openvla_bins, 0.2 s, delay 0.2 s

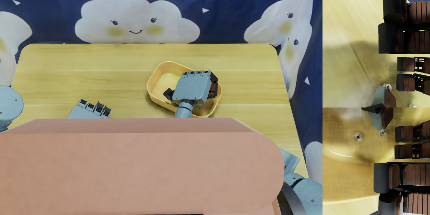R 128 -48 947, 41 46 78, -61 78 -14, 19, tips -72 -79 102, -72 -107 109, -50 -117 107, -14 -82 62, 5 -92 54. L -214 56 898, -32 28 91, 2 -95 30, 18, tips -71 83 100, -69 107 104, -47 120 105, -12 82 60, 8 91 52. Camera 846, 1 -44 -90

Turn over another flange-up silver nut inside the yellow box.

128 128 128 128 128 128 34 128 128 128 128 128 128 128 128 128 128 128 128 128 128 128 129 117 106 128 128 128 37 128 128 128 128 128 128 128 128 128 128 128 128 128 128 127
